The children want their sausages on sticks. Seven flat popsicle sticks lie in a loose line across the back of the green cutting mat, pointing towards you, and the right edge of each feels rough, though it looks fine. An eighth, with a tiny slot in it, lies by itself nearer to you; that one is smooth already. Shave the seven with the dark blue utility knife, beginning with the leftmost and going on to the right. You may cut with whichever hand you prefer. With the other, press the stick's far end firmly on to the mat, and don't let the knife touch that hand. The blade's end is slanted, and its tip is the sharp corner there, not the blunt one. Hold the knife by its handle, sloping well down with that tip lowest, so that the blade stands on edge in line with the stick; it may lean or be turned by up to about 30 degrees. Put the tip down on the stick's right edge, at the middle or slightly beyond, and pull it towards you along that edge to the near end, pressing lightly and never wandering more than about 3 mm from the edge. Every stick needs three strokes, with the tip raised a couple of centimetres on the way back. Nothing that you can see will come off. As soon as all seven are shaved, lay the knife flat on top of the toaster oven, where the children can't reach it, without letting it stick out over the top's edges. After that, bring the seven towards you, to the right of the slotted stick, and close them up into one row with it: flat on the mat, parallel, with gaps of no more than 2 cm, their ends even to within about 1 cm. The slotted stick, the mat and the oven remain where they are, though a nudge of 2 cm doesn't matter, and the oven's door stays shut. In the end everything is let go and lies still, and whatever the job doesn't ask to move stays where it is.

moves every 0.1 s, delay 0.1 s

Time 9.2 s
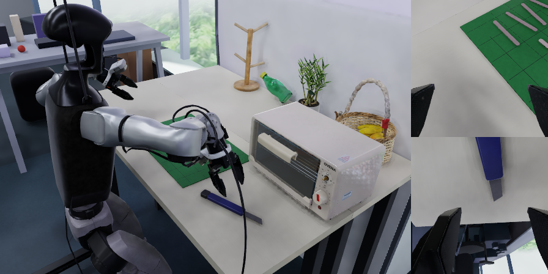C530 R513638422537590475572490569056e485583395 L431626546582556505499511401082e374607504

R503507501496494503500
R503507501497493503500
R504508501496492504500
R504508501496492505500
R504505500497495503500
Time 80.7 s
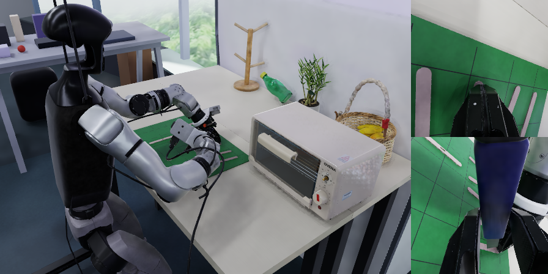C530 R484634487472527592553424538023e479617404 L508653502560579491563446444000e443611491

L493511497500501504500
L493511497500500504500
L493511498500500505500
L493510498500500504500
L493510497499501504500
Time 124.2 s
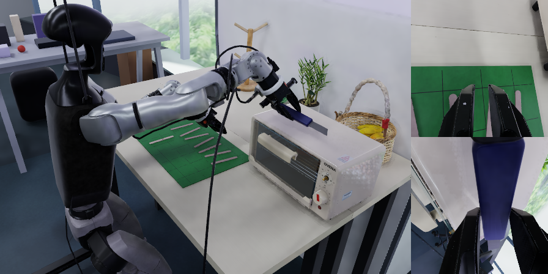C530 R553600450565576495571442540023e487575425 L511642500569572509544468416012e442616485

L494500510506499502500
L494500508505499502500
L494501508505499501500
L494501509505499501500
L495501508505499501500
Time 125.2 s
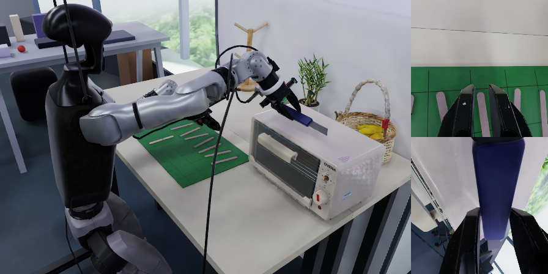C530 R553600450565576495571441540023e487575425 L507642505568572517546477414012e439618487

L490503512506500501506
L483505522510500501506
L481505525512500501500
L489501515509501500500
L492503509507502500507
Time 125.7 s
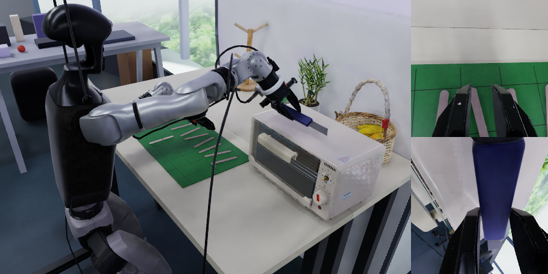C530 R553600450565576495571441540023e487575425 L502644512566571524547485413017e435621489

L493506510507502499507
L493507511507502499500
L495505508506502499500
L497503506505501499500
L496503506504501499500
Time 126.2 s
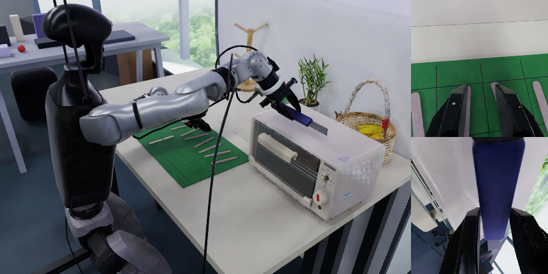C530 R553600450565576495571441540023e487575425 L498648516567569528544494410024e430624492

L496503507504501499500
L496504507503501499500
L497503507503500499500
L498501505
L499500504
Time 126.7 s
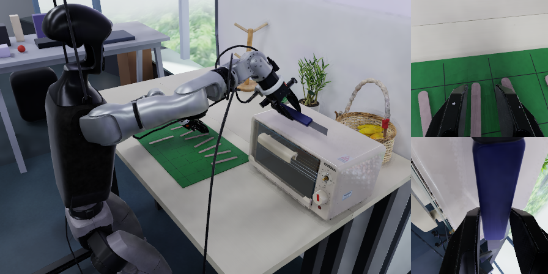C530 R553600450565576495571441540023e487575425 L497650518568567530542498409024e427625493

L499500503
L499500503
L499500503
L499500503
L499500503
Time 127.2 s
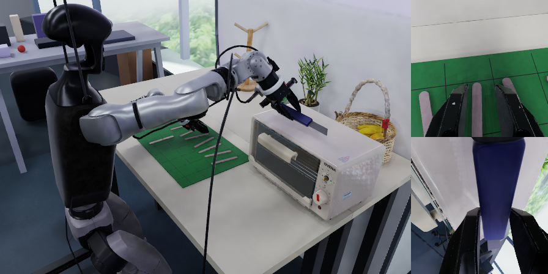C530 R553600450565576495571441540023e487575425 L497650518568567530542499409024e427625493

L499500502
hold
hold
hold
hold
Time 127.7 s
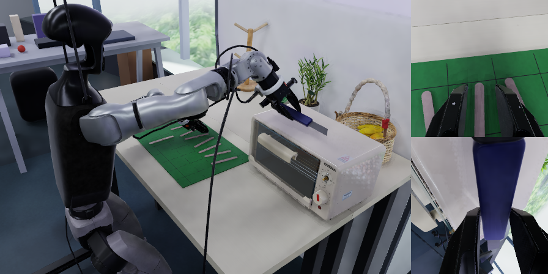C530 R553600450565576495571441540023e487575425 L497650518568566531542499409024e426625494

hold
Le493496513
Le488489525
L501502495e486482532
L504503490497502499500e491483525
L500503496
L496503503
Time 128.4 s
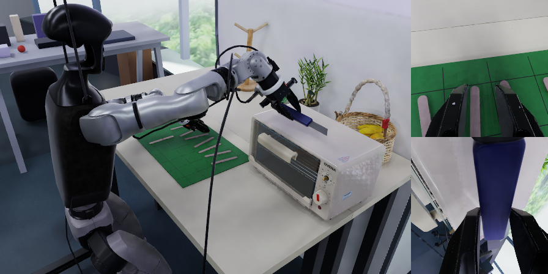C530 R553600450565576495571442540023e487575425 L498649517570565529539499408024e423621502

L494501510501496502500
L494501510501496502500
L497500507
L499500503
hold
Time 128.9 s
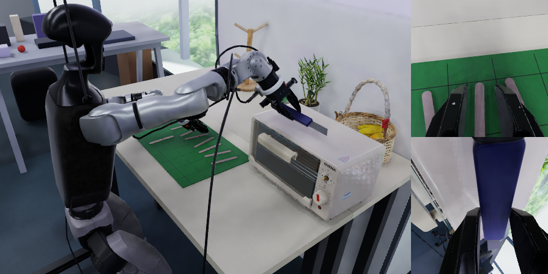C530 R553600450565576495571441540023e487575425 L497650518568566531542499409024e423620503

hold
hold
hold
R503509502
R505517503
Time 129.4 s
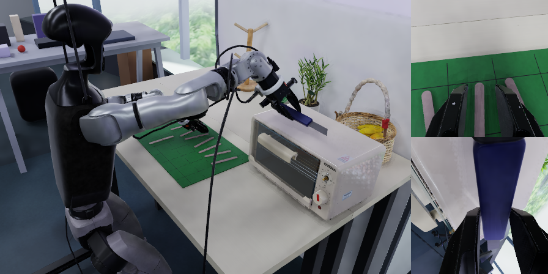C530 R553600450565576495571441540023e487575425 L497650518568566531542499409024e423620504

R504519503
R502516502
R501509502500500500514
R500506501500500500514
R500504501500500500512
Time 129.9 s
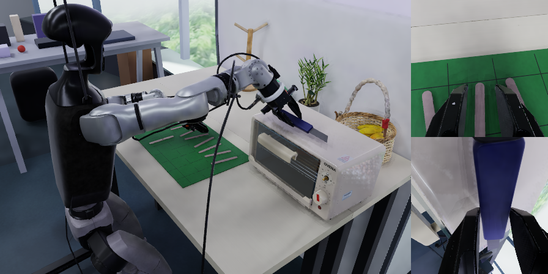C530 R554605450566575495571441539029e487578427 L497650519568566531542499409024e423620504

R499504501
R499505501
R499505501
R500503500
R497496500 L499506501500500500496
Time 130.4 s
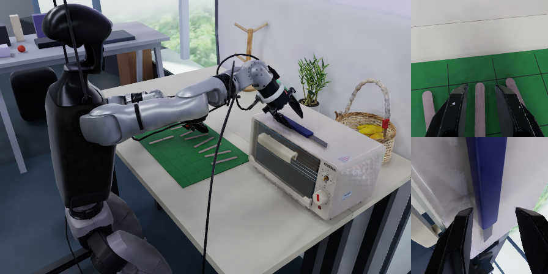C530 R554605450566575495571441539036e487578427 L497650519568566531543499409024e423620504

R493490501 L499513501
R486478501 L499515501501500500495
R481467502 L499514501
R486474501 L500509498
R492488501 L500506498
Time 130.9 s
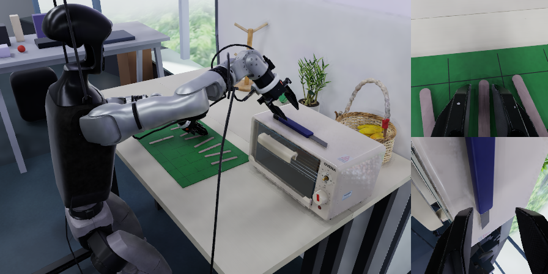C530 R550598451565575495571441539036e487575424 L497653519568566532543499410018e422620503

R498497499 L499505498
R499498500 L499505498
R500497499 L499505498
R500497499 L499504498499501500482
R500497499 L499504498499501501482
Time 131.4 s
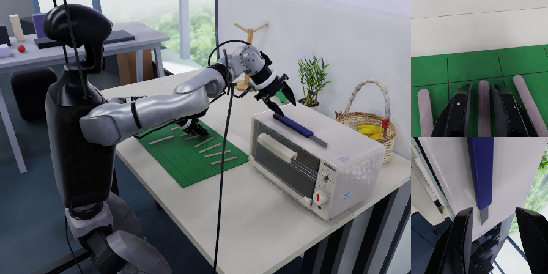C530 R549597451565576495571442539036e487573423 L497654519568565532543499410013e422621503

R500498500 L498504498500501501494
L498505499500500501493
L498504499500500501493
L498503499
L498503499
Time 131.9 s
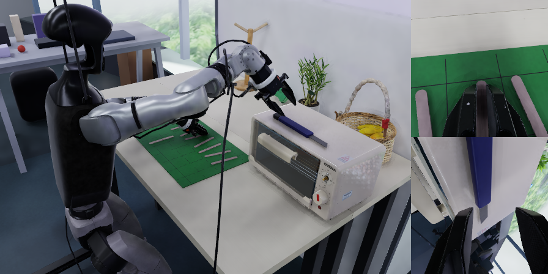C530 R549596451565575495571441539036e487573423 L497654519569565532543499410007e422621503

L498501499
L498499499
L490490491500499501493
L481480485499497501493
L480475482499496499493
L480474479500496497493
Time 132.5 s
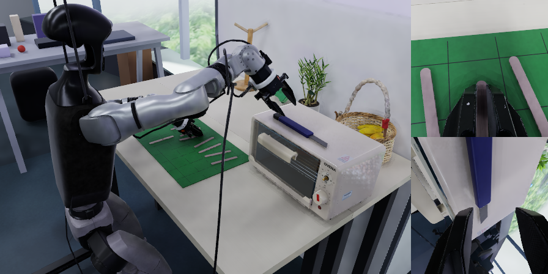C530 R549596451566575495571441539036e487573423 L492652516565568534545501411007e419623502

L478481476500496497493
L477486475499496497493
L486486483500498496493
L489491486500498496493
L489496488500498497493
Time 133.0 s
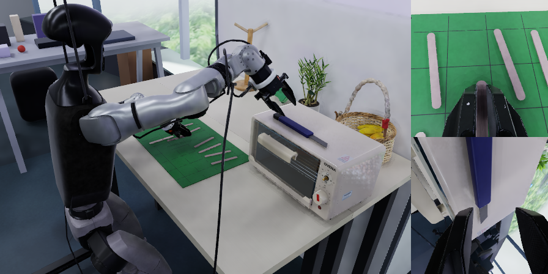C530 R549596451566575495571441539036e487573423 L482648508564567538550501413007e413628497

L489498487499498498493
Re498495500 L492497488
Re498495501 L494497488499499498493
R499502500 L495498490
R500504498 L496498490
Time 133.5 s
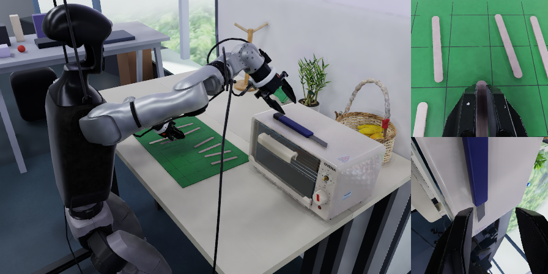C530 R549595451566575495570441540036e487572423 L477648504563566540553501415007e409631494

R501502498 L496499492
R501501499 L496498491
L497498492500499498493
L499498494
L501497497
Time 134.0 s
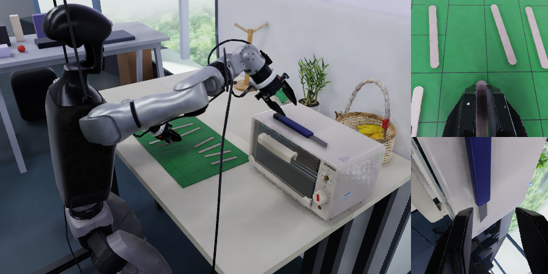C530 R549596450566575494571441539036e487572423 L475649501563566540553500415007e407632492

L502497499
L502497498
L502497498
L501497499
L501498499
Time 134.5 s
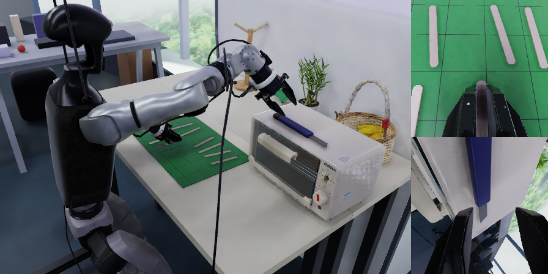C530 R549596451566575494571441540036e487572423 L475648501563566541554500416007e407632492

hold
hold
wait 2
L501510500
L501519500
L500520502
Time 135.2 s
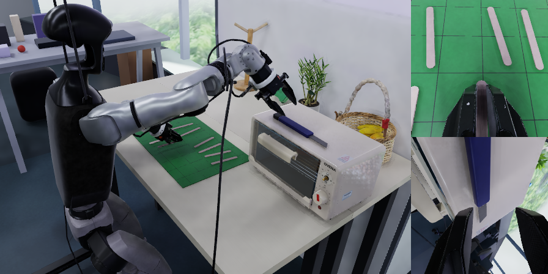C530 R549596451566575494570441540036e487572423 L475649500564565540553499415007e407632491

L499514503
L500507502500500501514
L499505502500500501507
L499502501
L499499501
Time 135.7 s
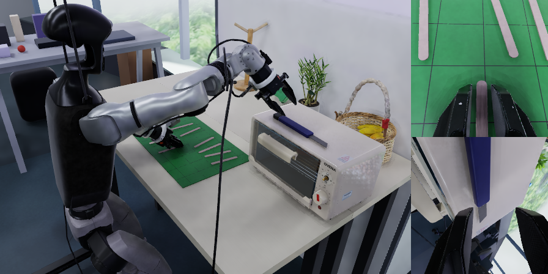C530 R549596451566575494570441540036e487572423 L476654500564566540553499415015e405632491

L499492502
L499486501
L514484501500499500500
L528487501499498500500
L534492502499497501500
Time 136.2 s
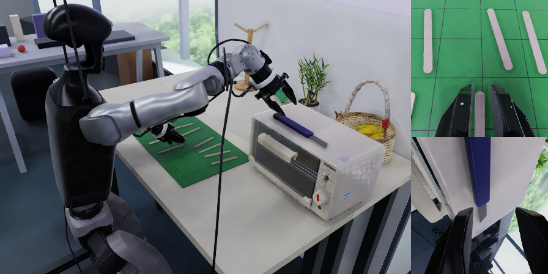C530 R549596451566575494570441540036e487572423 L479648501565564541554500416014e410632492

L534499503499497503505
L535503504500496503505
L534504504500496502500
L523506504500497502500
L519506503500498501505
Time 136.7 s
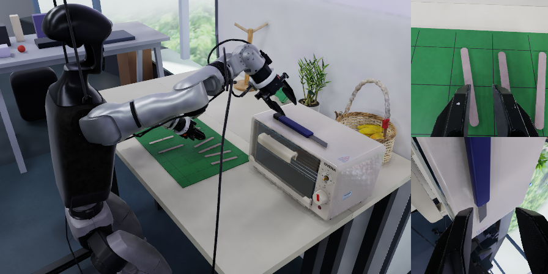C530 R549596451566575494570441540036e487572423 L494646501563565543557499418018e425628491

L518506502500499501505
L519505502
L515505502501499500500
L512504502
L511502501
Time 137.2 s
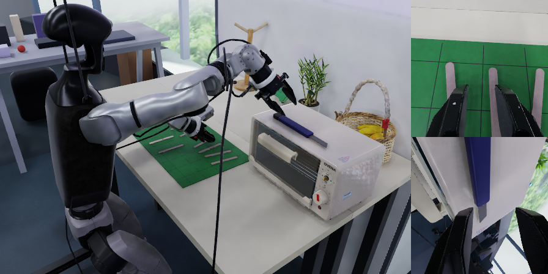C530 R549596451566575494570441540036e487572423 L502649502561566544558500419023e431624490

L511500501501499500500
L510500500
L510500500
L509500501
L506499501
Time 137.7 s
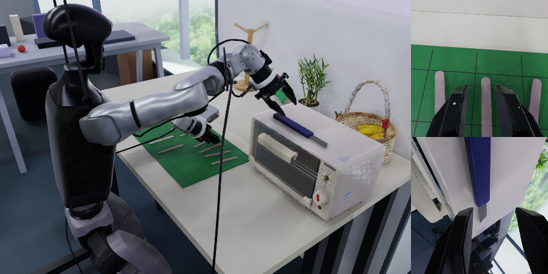C530 R549596451566575494570441540036e487572423 L506650502560567544560500420023e434622489

L503499501
L502497500
L502497500
L502497500
L502497499
L502497500
L502498500
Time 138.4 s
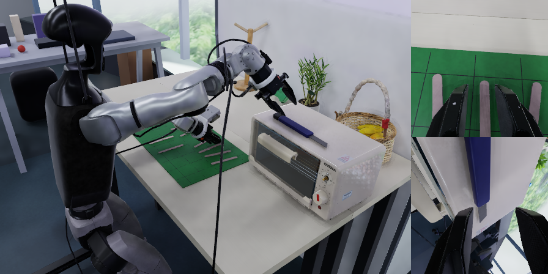C530 R549596451566575494570441540036e487572423 L506650502560566545560500420023e435621488

hold
hold
hold
hold
L500506499
L501513499
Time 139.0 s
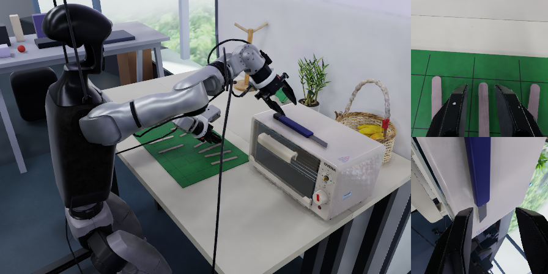C530 R549596451566575494570441540036e487572423 L507650502560566545559501419023e435621488

L501515499500499500494
L499515500500499500494
L498510501500499500494
L498506501
L498505501
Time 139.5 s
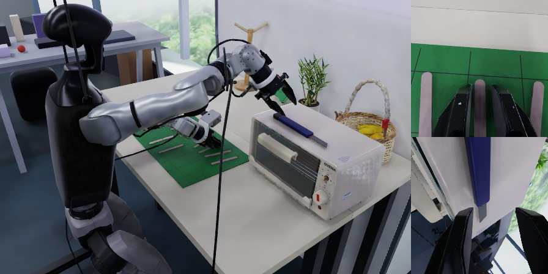C530 R549596451566575494570441540036e487572423 L508654501561565545560500420017e435622487

L497505500
L497505500499500502484
L497505500499500502484
L497505500500500502493
L497505500500500502493
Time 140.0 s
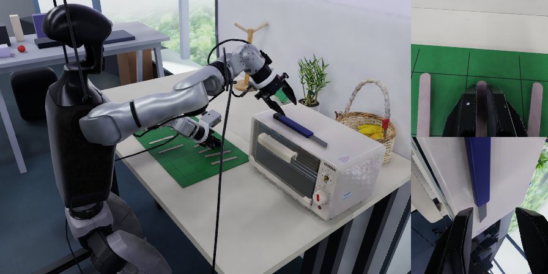C530 R549596451566575494570441540036e487572423 L508654501562565545560499420008e435622487

L497504500500500502493
L497504500
L498503500
L498500500
L498499500
L484486495500501501493
L471473488499503500493
L465472483498504498493
L470472482499504494493
L475478484500503494493
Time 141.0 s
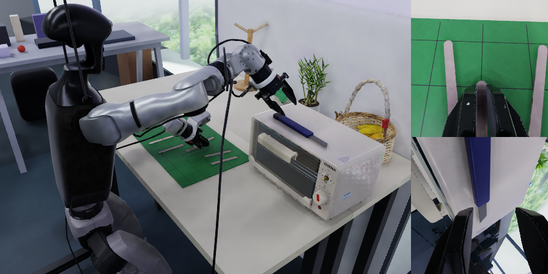C530 R549596451566575494570441540036e487572423 L496651498558569543557503418008e428627488

L484483490500502495493
L488487492500502495493
L488493493499502495493
L488495493499501496493
L492494492499502496493
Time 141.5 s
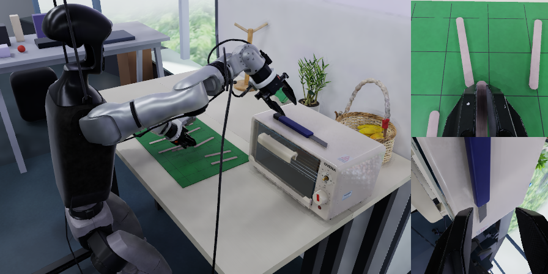C530 R549596451566575494570441540036e487572423 L487649494560568542555502417007e421631486

L494494493499501496493
L496494493499501496493e494504491
L496494495500501496493e495504490
L496494497500500497493
L496493499500500496493
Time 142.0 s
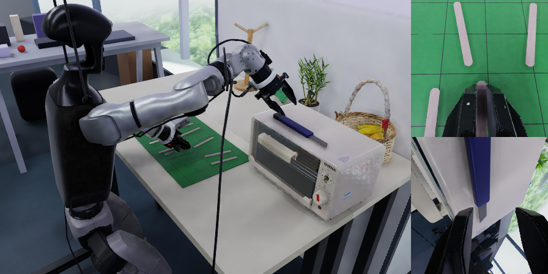C530 R549596451566575494570441540036e487572423 L482650491562568540553502415007e416633483

L498493498499500496493
L500493499500500496493
L502494499500500497493
L503494499500500497493
L503494499500500497493
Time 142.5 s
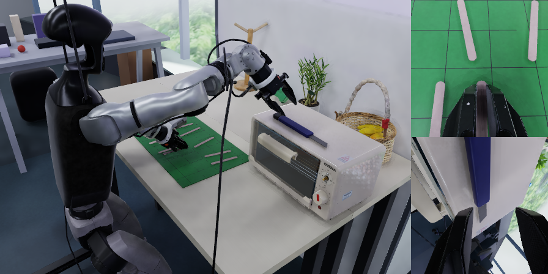C530 R549596451566575494570441540036e487572423 L480650491562567540553502415007e414634483

L503494499500499497493
L503494499500499497493
L503495500499499497493
L502496499
L502498499
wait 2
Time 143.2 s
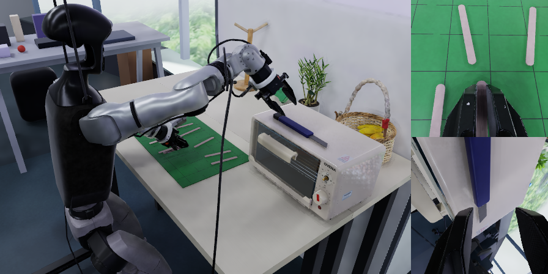C530 R549596451566575494570441540036e487572423 L481648491563566541554500416007e414634483

hold
hold
L501509501
L501518501
L500519501
L499514501
